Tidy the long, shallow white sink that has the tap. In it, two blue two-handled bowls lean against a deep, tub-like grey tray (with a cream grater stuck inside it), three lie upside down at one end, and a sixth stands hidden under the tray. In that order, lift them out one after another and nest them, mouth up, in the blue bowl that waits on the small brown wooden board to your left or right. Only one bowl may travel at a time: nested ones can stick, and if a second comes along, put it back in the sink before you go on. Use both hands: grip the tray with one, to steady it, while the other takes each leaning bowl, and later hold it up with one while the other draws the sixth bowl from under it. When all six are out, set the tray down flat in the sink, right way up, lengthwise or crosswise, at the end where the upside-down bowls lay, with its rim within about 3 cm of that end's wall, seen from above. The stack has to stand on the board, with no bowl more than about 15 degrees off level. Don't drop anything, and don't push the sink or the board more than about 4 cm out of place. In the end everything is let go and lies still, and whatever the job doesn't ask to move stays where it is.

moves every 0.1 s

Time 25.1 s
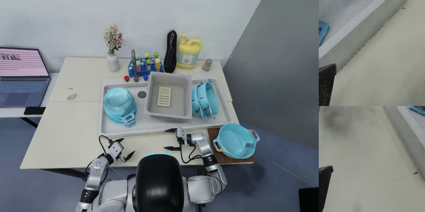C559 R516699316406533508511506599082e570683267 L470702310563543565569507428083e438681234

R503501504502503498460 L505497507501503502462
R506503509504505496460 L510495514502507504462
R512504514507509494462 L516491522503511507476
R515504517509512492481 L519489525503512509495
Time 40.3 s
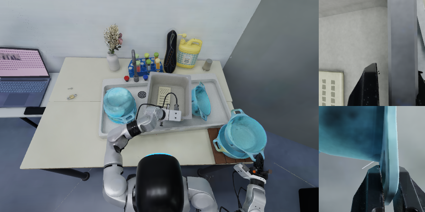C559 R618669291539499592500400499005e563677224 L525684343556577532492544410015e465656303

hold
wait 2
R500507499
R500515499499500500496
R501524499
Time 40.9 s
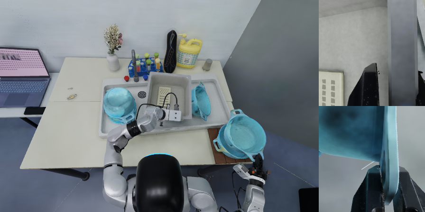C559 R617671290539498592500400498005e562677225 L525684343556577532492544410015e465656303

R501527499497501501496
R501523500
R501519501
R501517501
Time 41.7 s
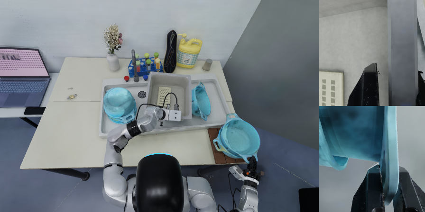C559 R617681291539499592500400499005e561680226 L525684343556577532492544410015e465656303

R502510500
R501510500
R501508500
R501507500
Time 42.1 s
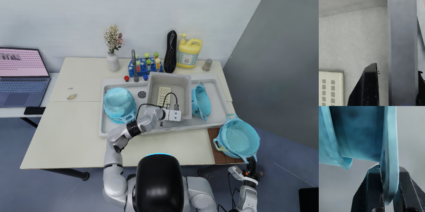C559 R617682291539498592500400498005e561680227 L525684343556577532492544410015e465656303

R501506500
R501506500
R501505500
R501505500
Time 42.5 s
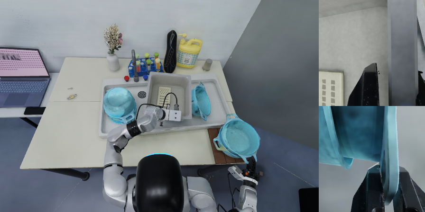C559 R617682291539498592500400498005e561680227 L525684343556577532492544410015e465656303

R501505500
R501504500
R501504499
R501503499
R501502499
R500502500
R500502499
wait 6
R500499500499500500524
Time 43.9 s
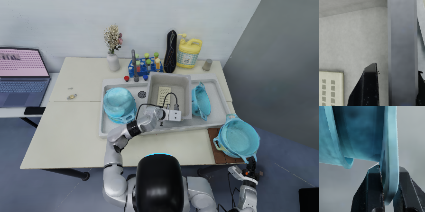C559 R617683291539500592500400500008e561680226 L525684343556577532492544410015e465656303

R500497500499500500524
R494494487501499499516
R486488476505498498500
R480486469507498499500
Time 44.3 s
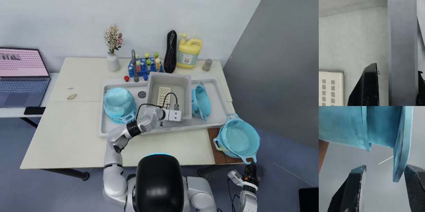C559 R617687285541507591502400507027e559679223 L525684343556577532492544410015e465656303

R478483469508497499500
R478482469508496499500
R485481482508496498500
R479482497509493505500
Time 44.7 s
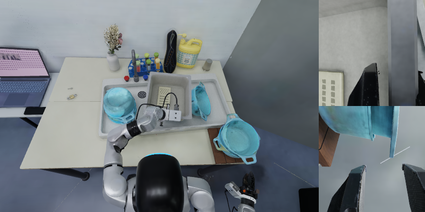C559 R610686273539508592504400507027e553674217 L525684343556577532492544410015e465656303

R471481509509490511500
R462480516509486517500
R461479522509485518500
R463480526509487519500
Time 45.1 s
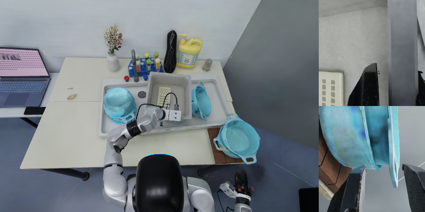C559 R600685276527513595521403508027e551670214 L525684343556577532492544410015e465656303

R464481529509489519500
R474483523509493514500
R477485524508495513500
R476487528507495514500
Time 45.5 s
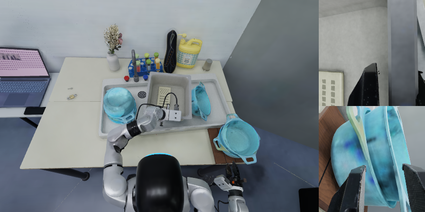C559 R588683285513515598541409509027e550668212 L525684343556577532492544410015e465656303

R477487527507496514500
R478489530507497513500
R479491533506498513500
R481492535506499512500
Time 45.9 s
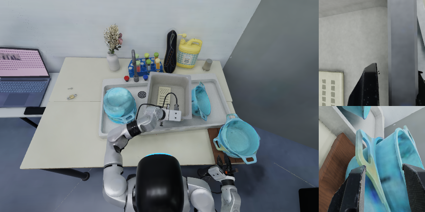C559 R582683294508516598553416510027e550669213 L525684343556577532492544410015e465656303

R485493532506500510500
R488494531506501508500
R489495532505501507500
R488497533504502506500
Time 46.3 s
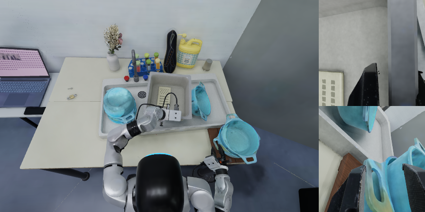C559 R576684306507516598563423508027e553676218 L525684343556577532492544410015e465656303

R488498534504503506500
R489499534504505506500
R489500535503506506500
R489501534502509505500
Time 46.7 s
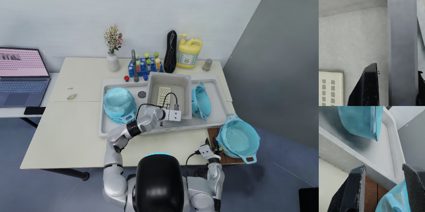C559 R573688317510519598570429506027e554684227 L525684343556577532492544410015e465656303

R490502532501511504500e490526536
R493497520502508502500e490518525
R495496519502507501500
R495495520503507500500
